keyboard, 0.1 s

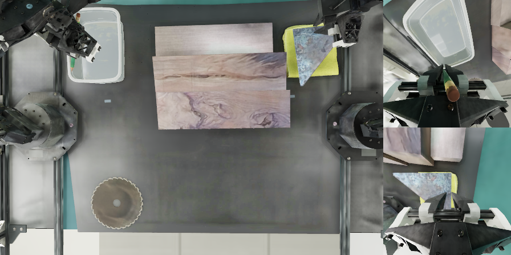R 330 777 269, -34 94 -4, -12 0 99, 15. L -308 720 189, -9 98 -16, 89 1 -45, 4. Camera 857, -2 100 -1, 100 2 0

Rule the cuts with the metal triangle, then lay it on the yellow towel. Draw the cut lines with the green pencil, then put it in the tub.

R> r1 x15 L> x4
